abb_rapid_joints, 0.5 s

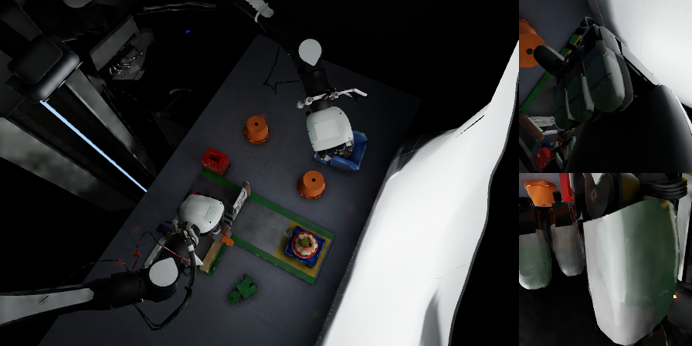R joints -19 -74 78 -107 56 13, 355 -43 77, -48 -3 -88, 6 -100 0, 14, tips 34 91 71, 35 52 75, 22 75 8, 38 73 -4, 53 71 -16. L joints 15 -56 90 100 -33 -6, 550 290 142, -4 -4 -100, 67 -74 0, 28, tips 27 -100 79, 26 -46 81, 19 -74 16, 35 -73 4, 52 -73 -8. Camera 571 -108 850, -18 32 -93, 87 49 0
T_ROB_R: MoveAbsJ [-18.8,-73.9,77.6,-107.5,55.6,12.9], vmax, fine, tool0;
T_ROB_R: g_MoveTo 14.0;
T_ROB_R: Set_thumb [34.3,91.4,70.6];
T_ROB_R: Set_index [34.7,52.3,75.2];
T_ROB_R: Set_middle [21.8,75.0,8.3];
T_ROB_R: Set_ring [38.1,72.7,-4.3];
T_ROB_R: Set_little [53.3,70.7,-16.2];
T_ROB_L: MoveAbsJ [15.3,-56.4,90.4,99.7,-32.7,-6.0], vmax, fine, tool0;
T_ROB_L: g_MoveTo 28.2;
T_ROB_L: Set_thumb [26.8,-100.5,79.0];
T_ROB_L: Set_index [26.2,-45.8,80.8];
T_ROB_L: Set_middle [19.0,-73.7,16.0];
T_ROB_L: Set_ring [35.5,-73.3,4.2];
T_ROB_L: Set_little [51.6,-73.1,-7.6];

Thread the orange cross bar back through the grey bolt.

T_ROB_R: MoveAbsJ [-17.2,-79.1,87.7,-107.7,60.9,13.1], vmax, fine, tool0;
T_ROB_R: g_MoveTo 0.0;
T_ROB_R: Set_thumb [34.3,91.9,70.8];
T_ROB_R: Set_index [34.7,51.8,75.4];
T_ROB_L: g_MoveTo 34.2;
T_ROB_L: Set_thumb [26.9,-99.6,78.8];
T_ROB_L: Set_index [26.2,-46.4,80.6];
